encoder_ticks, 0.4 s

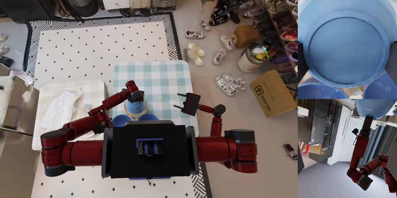R joints 106 -102 105 84 69 -82 -97, 358 -210 229, 37 92 -9, -91 34 -25, 77. L joints -119 -111 151 -70 -16 101 -56, 391 99 170, 0 -2 -100, -18 -98 2, 71. Camera -37 6 1328, 35 -1 -94, -3 -100 0
3249,889,3243,3006,2829,1112,940,77,692,780,3766,1250,1861,3198,1415,71

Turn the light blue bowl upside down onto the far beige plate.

3249,889,3243,3006,2829,1112,940,78,736,756,3735,1346,1929,3124,1460,31
